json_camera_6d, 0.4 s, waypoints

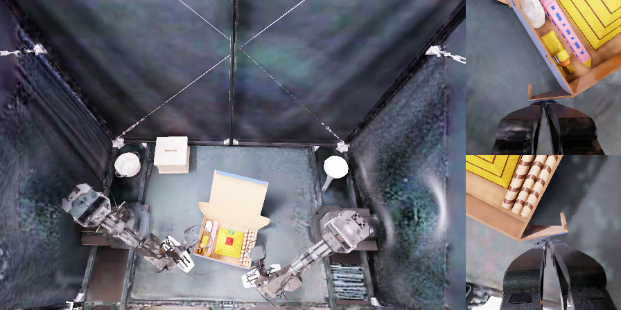R 99 470 1080, -11 11 99, 96 -24 13, 0. L -195 400 1107, 21 18 96, 70 66 -28, 0. Camera 1250, 2 -43 -90
{"right": {"position": [0.099, 0.470, 1.080], "rotation": [-0.253, -0.964, 0.079, 0.962, -0.242, 0.130], "gripper": 0.000}, "left": {"position": [-0.195, 0.400, 1.107], "rotation": [0.682, -0.731, -0.012, 0.699, 0.657, -0.282], "gripper": 0.000}}

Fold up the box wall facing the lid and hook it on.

{"right": {"position": [0.097, 0.454, 1.084], "rotation": [-0.650, -0.760, -0.027, 0.715, -0.622, 0.319], "gripper": 0.000}, "left": {"position": [-0.184, 0.384, 1.114], "rotation": [0.901, -0.401, -0.166, 0.307, 0.860, -0.408], "gripper": 0.000}}
